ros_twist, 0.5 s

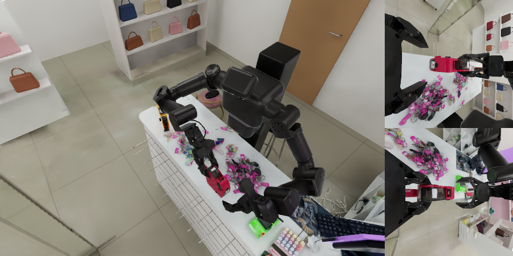R 339 98 169, 5 65 -76, 100 -9 -1, 47. L 351 231 141, -6 -70 -71, -100 9 0, 103. Camera 808 438 1177, -46 -47 -75, -73 69 0

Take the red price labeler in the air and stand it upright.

right_twist: {linear: {x: 0.005, y: 0.067, z: 0.000}, angular: {x: 0.00, y: 0.00, z: 0.00}}
right_gripper: {position: 0.002}
left_twist: {linear: {x: 0.000, y: 0.000, z: 0.000}, angular: {x: 0.00, y: 0.00, z: 0.00}}
left_gripper: {position: 0.103}
